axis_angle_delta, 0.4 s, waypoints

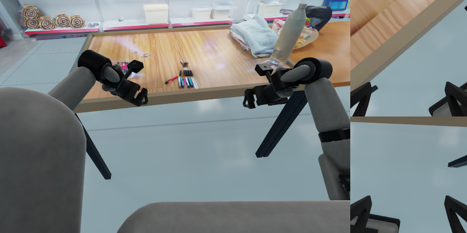R 553 -246 74, 50 9 -86, 19 -98 1, 89. L 590 210 69, 46 -29 -84, -54 -84 0, 89. Base. Camera 64 61 504, 70 0 -72, 0 -100 0

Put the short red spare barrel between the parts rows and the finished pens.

right position: 0.0 0.0 0.0; rotation: -0.07 -0.98 0.18 0.1
left position: 0.0 0.0 0.0; rotation: -0.08 0.76 -0.64 0.2
base: 2.0 0.3 -1.4
